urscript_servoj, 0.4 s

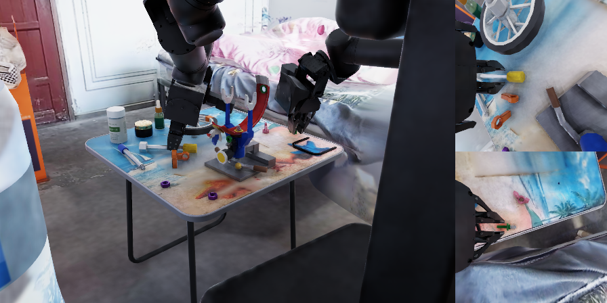R joints 1 -25 9 -92 -79 57 -57, 389 -282 22, 27 -9 -96, -31 -95 0, 17. L joints -52 5 -89 -42 -40 7 -62, 531 77 26, 20 18 -96, -72 70 -2, 27. Camera -349 657 461, 69 -61 -40, -66 -75 0
servoj([0.0248, -0.4387, 0.1535, -1.6071, -1.3804, 1.0024, -0.9908]) # right
rq_move(213) # right
servoj([-0.9039, 0.0856, -1.5500, -0.7320, -0.6945, 0.1250, -1.0829]) # left
rq_move(189) # left

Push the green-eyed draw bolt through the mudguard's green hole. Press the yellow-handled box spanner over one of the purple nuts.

servoj([0.0145, -0.4380, 0.1672, -1.5821, -1.3567, 0.9896, -0.9613]) # right
rq_move(210) # right
servoj([-0.9011, 0.0554, -1.5527, -0.6649, -0.6880, 0.0970, -1.0558]) # left
rq_move(190) # left
